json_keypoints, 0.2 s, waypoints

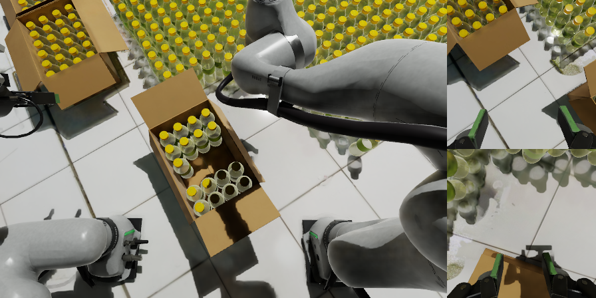R 479 -123 236, 1 -2 -100, -57 -82 1, 54. L 349 446 403, 48 1 -88, 1 -100 0, 91. Camera 59 -45 929, 28 4 -96, 1 -100 -4
{"right": {"points": [477.2, -120.7, 356.4, 499.6, -93.1, 236.0, 457.5, -153.6, 236.9]}, "left": {"points": [290.8, 444.7, 507.8, 349.4, 390.2, 402.6, 348.1, 500.9, 402.7]}}

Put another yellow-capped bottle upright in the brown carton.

{"right": {"points": [532.4, -179.6, 353.5, 549.3, -147.1, 233.3, 515.0, -212.7, 233.6]}}
